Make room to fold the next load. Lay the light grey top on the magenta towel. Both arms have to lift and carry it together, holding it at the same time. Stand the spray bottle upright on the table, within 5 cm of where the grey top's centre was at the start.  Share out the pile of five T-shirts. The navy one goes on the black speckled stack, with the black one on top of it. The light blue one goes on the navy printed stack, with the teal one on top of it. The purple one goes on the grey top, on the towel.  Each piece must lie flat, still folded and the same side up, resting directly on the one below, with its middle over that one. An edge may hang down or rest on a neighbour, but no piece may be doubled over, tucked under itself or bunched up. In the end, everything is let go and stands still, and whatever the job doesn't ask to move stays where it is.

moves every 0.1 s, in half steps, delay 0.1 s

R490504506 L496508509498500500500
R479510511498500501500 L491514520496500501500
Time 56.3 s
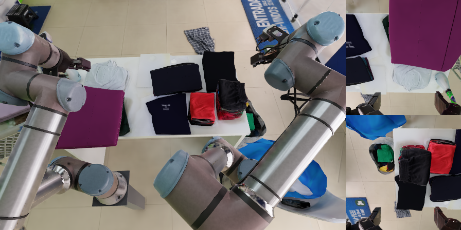C561 R584646388500587549400501498087 L401647384499587549400501497088

R448524528493500502500 L480534547490502499500
R419536542490500506500 L470550569485502500500
R381554563485500509500 L459564591482502499500
R348568579483500510500 L451576605479502501500
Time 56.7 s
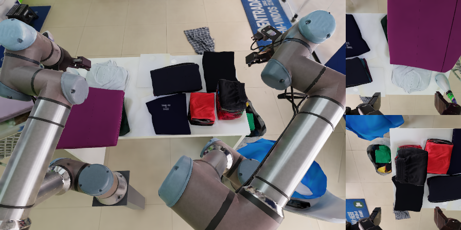C561 R578649392499589546400500498087 L399651389500589545400501498088

R324578592481500512495 L446584616477502500494
R308586600479500511495 L443588620475504500494
R299588602479498511493 L442590624475504500492
R294588605479498511490 L442592624475504500490
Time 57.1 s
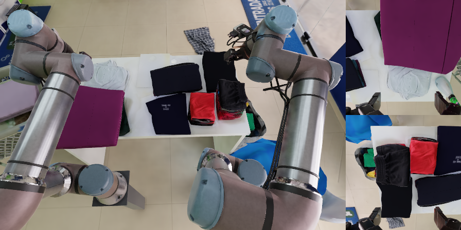C561 R557658403494592539400494498083 L393661403500593536400500499082

R290590604478498513500 L442592624475504500495
R290590606478500513500 L442592624475502500500
R290590606476500513500 L442592624475502500500
R290592606476500513500 L442592624475502500500
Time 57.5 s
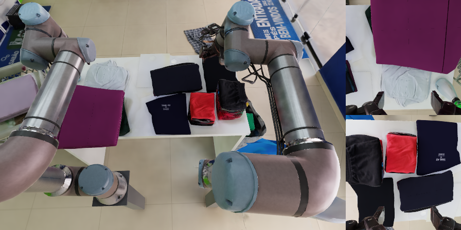C561 R533669416489595530401489498077 L386672418500597526400500500078

R290592606476500513500 L442592624473502499500
R290592606476498513500 L442592624473504499500
R290592606478498513500 L442594622473504499495
R290592606478498513500 L445594620475504500495
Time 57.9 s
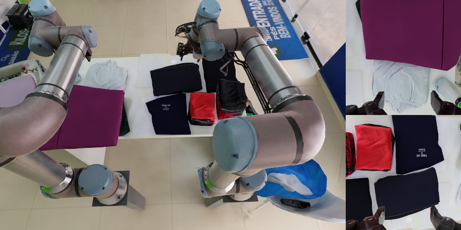C561 R505681430483597519402483499077 L378684435500599514400500502078

R292592604478500513495 L446596614477502500494
R293592602478500513495 L447598610479502501490
R295592595479500511494 L448602600481502501500
R297592587481500510490 L450604593483502502500
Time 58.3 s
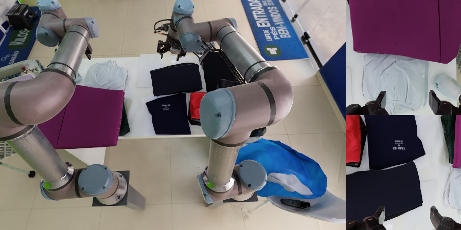C561 R480691443478597510403477501073 L372695448500600505400500503070

R299592575483500508500 L453608579487502501500
R304592566485500509500 L456612569490502499500
R307592552488500507500 L461614558494500500500
R310592541490500506500 L462616552
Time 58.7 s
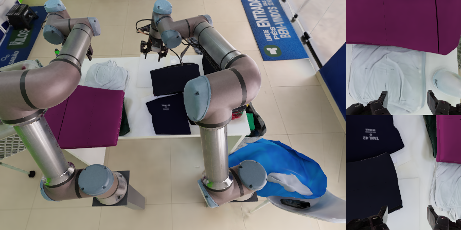C561 R457702451474597504403474503067 L367708457500600500400500503067

R314592527493500502500 L469602542
R316592517 L473586532
R326586510 L482558522
R337582506 L488536514
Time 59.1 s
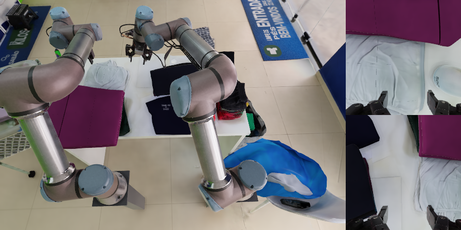C561 R438711454473596502404473503067 L364718460500600500400500503067

R369566504 L492520508
R396552503 L495510505
R432536501 L495506503
R459522500 L498504501
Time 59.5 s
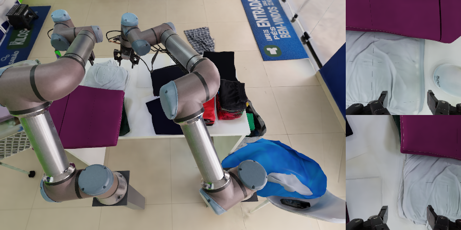C561 R422719455473596502404473503067 L363721461500600500400500503067

R478514498
R488508499
R494506499
R496504499
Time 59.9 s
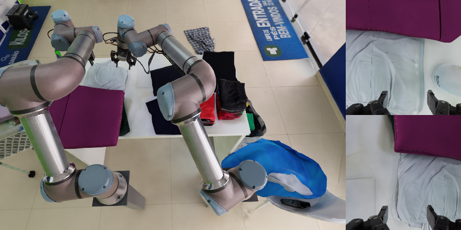C561 R420720455473596502404473503067 L363721461500600500400500503067

hold
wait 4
R500512500
R500526498
R501560496498500500500
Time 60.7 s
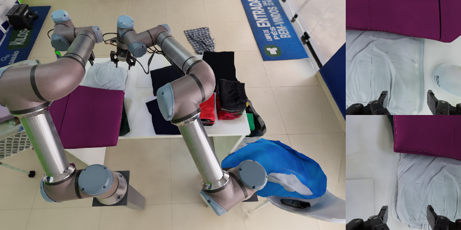C561 R420721455473596502404473503067 L363721461500600500400500503067

R500592494497502497500
R499602496
R499602496
R500586498498502500460
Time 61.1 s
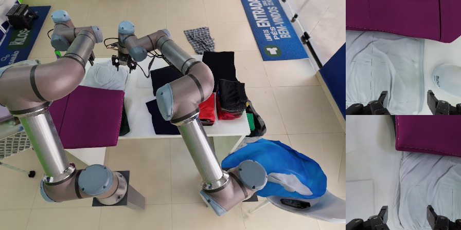C561 R419732454474597501403474504067 L363721461500600500400500503067

R500568498500500500460
R500546498500500500460
R500528498
R500516500500500500460
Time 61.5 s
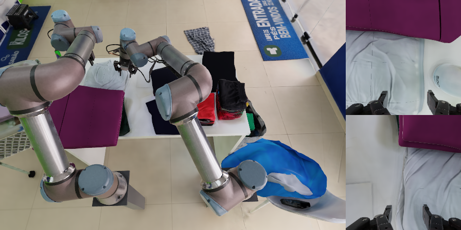C561 R419738454474597501403474504040 L363721461500600500400500503067

R500508500500500500460
R500504500500500500472
R500502500500500500473
R500502500500500500483
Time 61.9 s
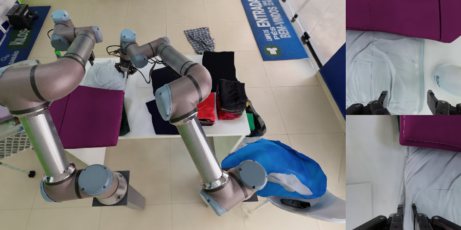C561 R419739454474597501403474504010 L363721461500600500400500503067

R500500498500500500490
R500500498500500500490
R500500500500500500490
hold
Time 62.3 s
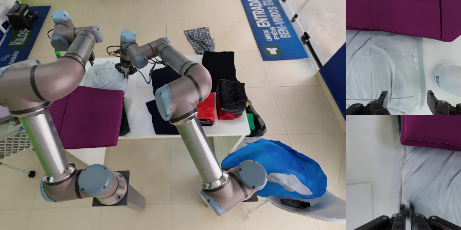C561 R420740454475597501403475504009 L363721461500600500400500503067

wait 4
R510496502 L498504500
R519496507 L494508500
R540494512 L489516501500502500500
R561492520 L484524500
R563490520 L484528500
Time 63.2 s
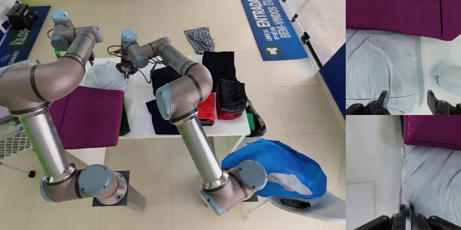C561 R423739455475597501403475504009 L362722462500600500400500503067

R559492519 L484528498
R544494515 L488522499
R529496509 L492516498
R517496506 L494510499
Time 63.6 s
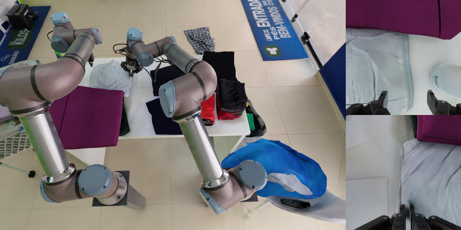C561 R429739457475597501403475504009 L361724462500600500400500504067

R509496504 L497508497
R505496503 L499506498
R504498501 L499506498
R502498500 L499506498
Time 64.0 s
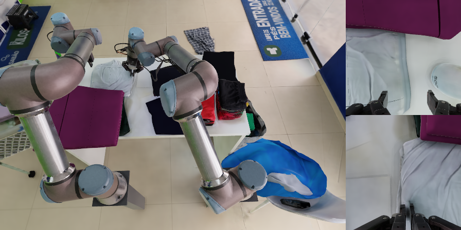C561 R430739457475597501403475504009 L361724462500600500400500504067

L498504500
hold
hold
hold
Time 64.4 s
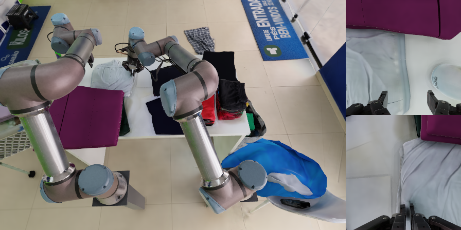C561 R430738457474597501403474504009 L360725461500600500400500504067

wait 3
L501506490500496500500
L501514480500492500500
L501540463500486500500
L500560451500480500500
L501570457502482500500
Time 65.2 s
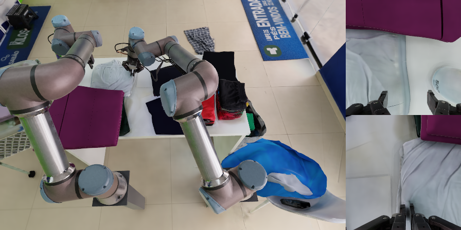C561 R430738457474597501403474504009 L360729458500600499400500499067

L500576469500486500500
L501566482502492500460
L501556490500496500460
L501542494500498500460
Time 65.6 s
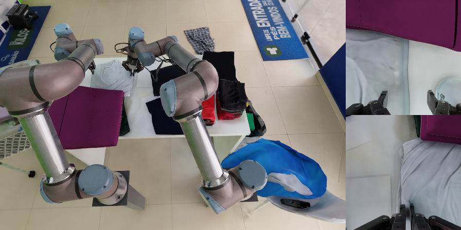C561 R430738457474597501403474504009 L360736455500600500400500495067

L501528496
L501516496500498500460
L501510496500500500462
L500506498500500500473
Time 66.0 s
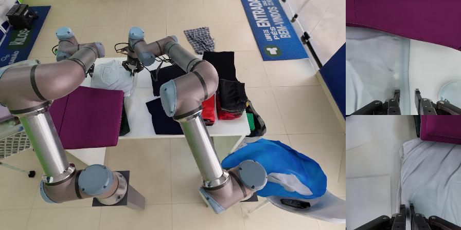C561 R430738457474597501403474504009 L360739455500600500400500494027

L500504498500500500473
L500502498500500500485
L500500498500500500491
L500500498500500500491
